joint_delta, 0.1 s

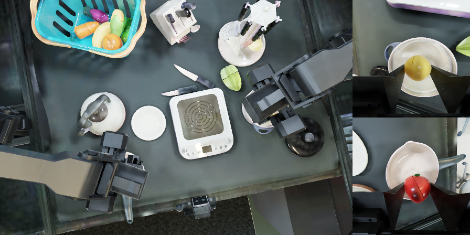R joints -22 100 67 -56 10 -9, 184 -211 46, 16 -7 -99, 92 -36 17, 45. L joints 10 87 53 -53 -10 8, 111 229 45, 18 1 -98, -97 -18 -18, 46. Camera 125 -28 702, -7 2 -100, 22 97 0

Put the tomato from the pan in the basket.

R500491518473500500455 L501424453548499522455
